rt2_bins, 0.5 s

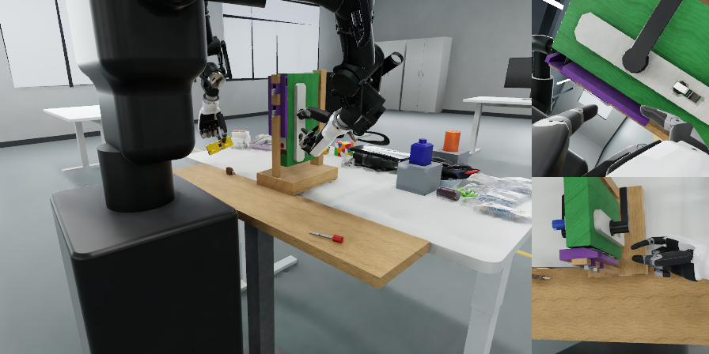R 390 -64 209, -13 97 21, 49 25 -84, 44, tips -3 103 205, -4 168 213, -13 120 143, -34 125 145, -52 130 146. L 356 328 97, 23 -37 -90, 13 93 -35, 10, tips 11 121 204, 12 152 207, 20 120 144, 41 126 145, 59 131 145. Camera -231 -769 348, 55 78 -30, 81 -58 -1

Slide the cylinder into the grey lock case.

0 106 127 146 153 155 126 130 128 128 128 128 128 128 128 128 128 128 128 128 128 128 128 164 104 155 112 97 116 255 128 128 128 128 128 128 128 128 128 128 128 128 128 128 128
